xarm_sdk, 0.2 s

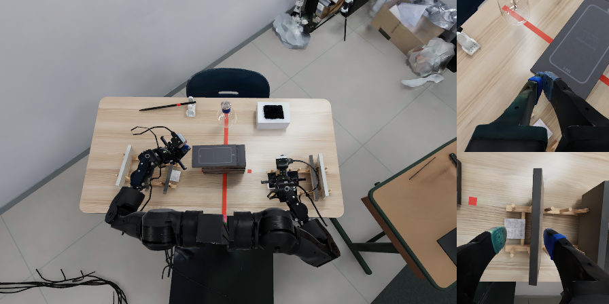R 240 -241 151, 53 -10 -84, 5 -99 15, 44. L 336 144 185, 48 -59 -65, -79 -62 -1, 0. Camera -37 -37 1210, 33 1 -94, 1 -100 -1
right.set_servo_cartesian([240.0, -241.0, 150.6, 170.1, -31.5, 8.4])
right.set_gripper_position(394)
left.set_servo_cartesian([336.2, 143.9, 185.2, -179.1, -49.4, -52.4])
left.set_gripper_position(0)

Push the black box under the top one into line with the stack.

right.set_servo_cartesian([227.7, -252.8, 135.7, 168.5, -26.6, 8.0])
right.set_gripper_position(393)
left.set_servo_cartesian([314.4, 160.7, 157.9, -179.9, -47.4, -51.4])
